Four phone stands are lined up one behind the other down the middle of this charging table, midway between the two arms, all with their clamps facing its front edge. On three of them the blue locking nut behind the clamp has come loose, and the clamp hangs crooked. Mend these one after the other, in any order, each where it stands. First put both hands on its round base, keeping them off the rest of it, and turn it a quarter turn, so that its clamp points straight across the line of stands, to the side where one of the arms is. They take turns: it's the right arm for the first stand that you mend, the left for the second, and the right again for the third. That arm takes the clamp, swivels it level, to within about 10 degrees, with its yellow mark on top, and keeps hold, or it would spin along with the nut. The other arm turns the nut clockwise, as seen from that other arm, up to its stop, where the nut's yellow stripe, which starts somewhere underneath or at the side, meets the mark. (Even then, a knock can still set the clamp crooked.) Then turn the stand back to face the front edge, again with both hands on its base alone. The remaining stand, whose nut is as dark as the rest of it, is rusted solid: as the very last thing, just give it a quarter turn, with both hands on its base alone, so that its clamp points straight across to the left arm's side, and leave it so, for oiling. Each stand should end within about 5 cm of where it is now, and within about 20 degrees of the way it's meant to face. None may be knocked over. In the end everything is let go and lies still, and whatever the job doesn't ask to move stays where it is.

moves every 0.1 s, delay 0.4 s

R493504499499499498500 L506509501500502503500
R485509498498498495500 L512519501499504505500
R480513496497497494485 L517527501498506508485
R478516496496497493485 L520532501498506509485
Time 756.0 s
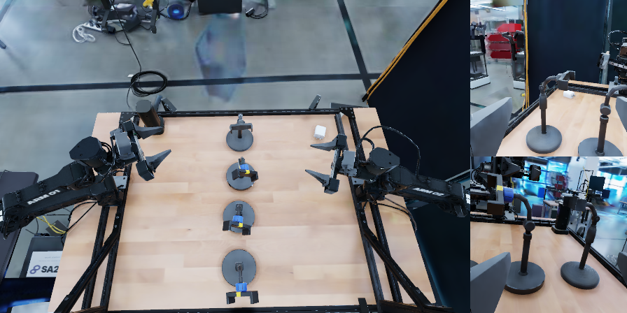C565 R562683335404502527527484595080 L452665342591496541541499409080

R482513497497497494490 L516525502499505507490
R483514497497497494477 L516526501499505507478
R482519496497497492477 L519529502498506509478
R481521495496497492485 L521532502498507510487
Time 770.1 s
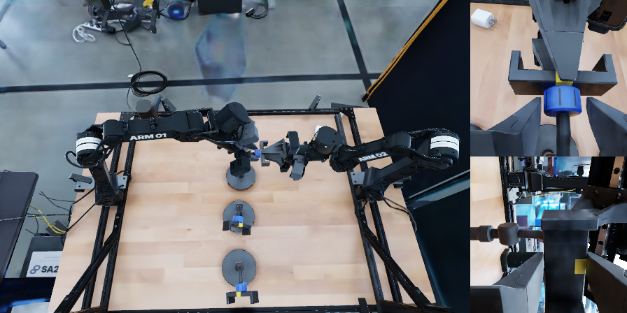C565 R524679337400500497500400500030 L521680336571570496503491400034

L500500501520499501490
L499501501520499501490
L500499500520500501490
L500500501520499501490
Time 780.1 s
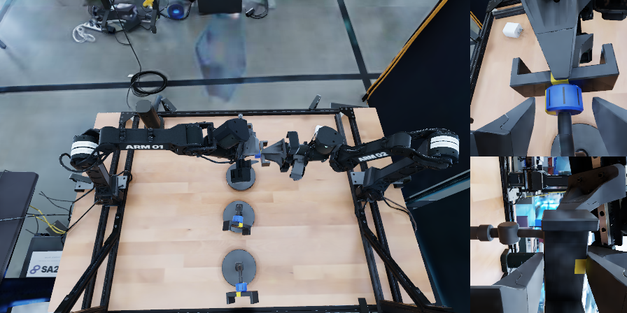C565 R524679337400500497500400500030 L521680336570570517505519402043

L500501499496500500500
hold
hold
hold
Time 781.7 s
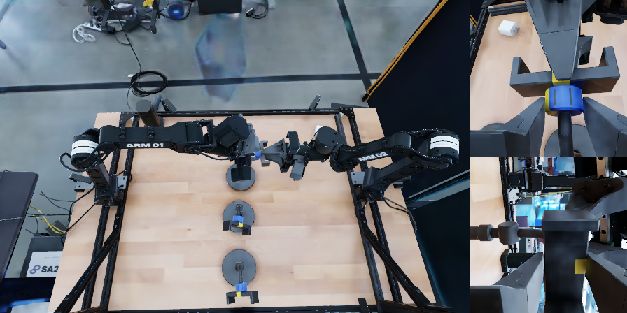C565 R524679337400500497500400500030 L521680336570569518506520402028

L499500501519500501490
L499499500520500501490
L499500500520499502490
L500499500520499501490
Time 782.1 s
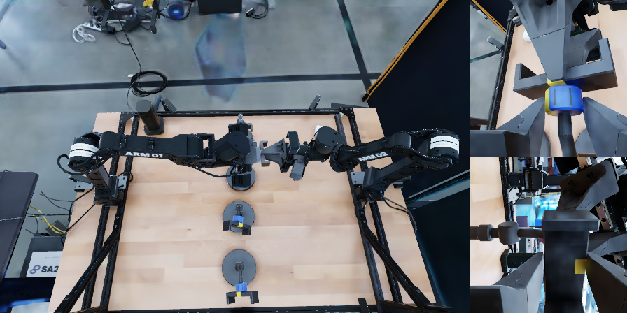C565 R524679337400500497500400500030 L521680337569563537505546411028

L499499501520499501490
L499499500520499501490
L499500500519499502490
L500500501519499502490
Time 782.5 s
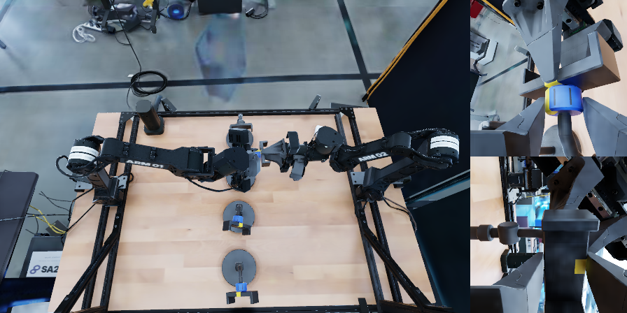C565 R524679336400500497500400500030 L521680337568552552504568427028

L500499500520500502490
L499500500520499501490
L499500500520499501490
L499500500512500501517
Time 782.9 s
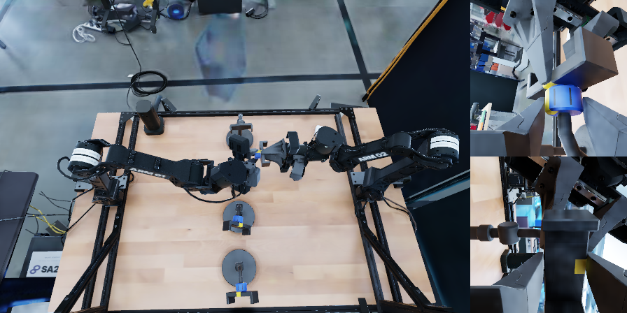C565 R524679336400500496500400500030 L521680337567536565503586448028

L499500500504500501517
L500499500500500500513
hold
hold
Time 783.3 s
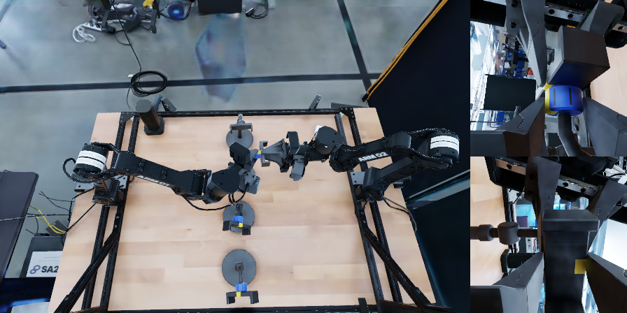C565 R524679337400500497500400500030 L521679337567519572502596473029

hold
hold
hold
hold
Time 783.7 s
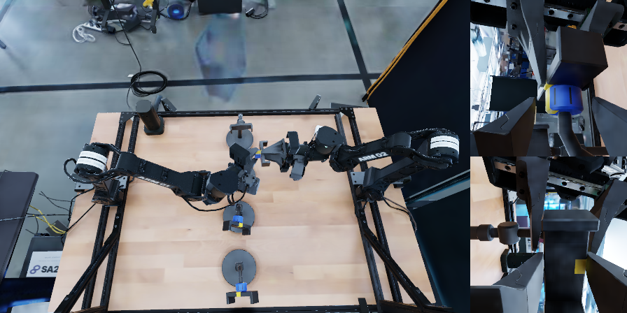C565 R524679337400500497500400500030 L521679337567518572502597474043

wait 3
L500501500493500499500
L501501500487500499500
L500500500483500499500
L500500500483500499500
L500501500483501499500
L500500500483501499500
L501500499490500499473
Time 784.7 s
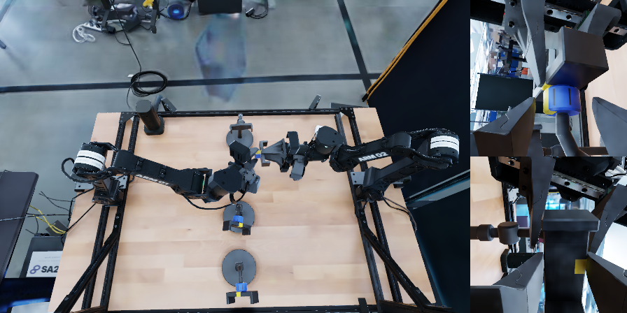C565 R524679337400500497500400500030 L521679337567526570502593464043

L500499499497500499473
L500500500500500500483
L500501500500500500490
L500500500500500500490
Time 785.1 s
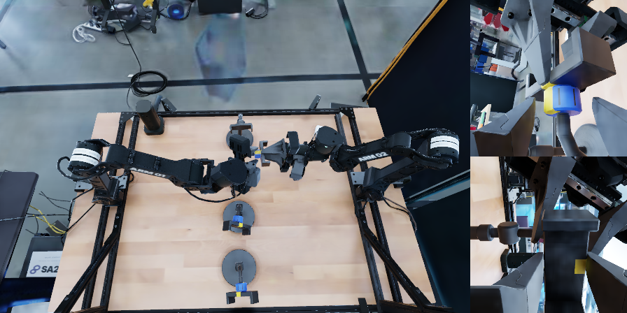C565 R524679337400500497500400500030 L521680337567539563502584446043

L500501501500500500490
L500500500507500500490
L500500500513499501490
L500500500516499502490
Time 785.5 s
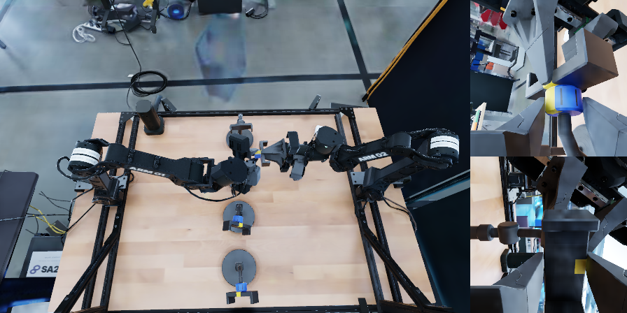C565 R524679337400500497500400500030 L521680337567540562503582443028

L499499501516499501490
L499500501517500501490
L500500500517500501490
L500500501510499501517
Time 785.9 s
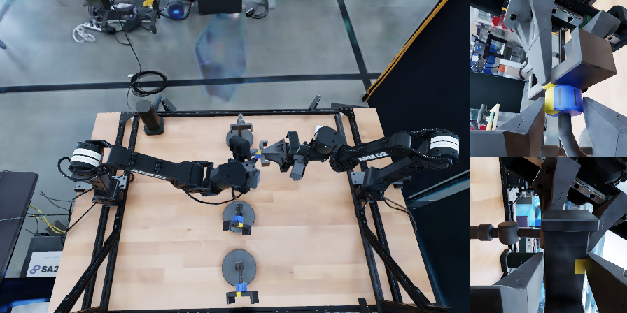C565 R524679337400500497500400500030 L521679337567534566503588452028

L500499500503499500517
L500498500500500499513
hold
hold
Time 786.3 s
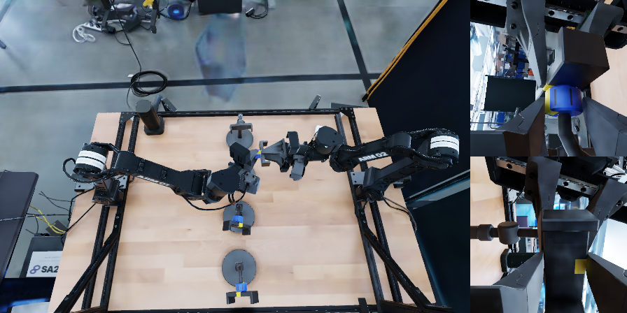C565 R524679337400500497500400500030 L521679337567519572501596473029

hold
hold
hold
hold
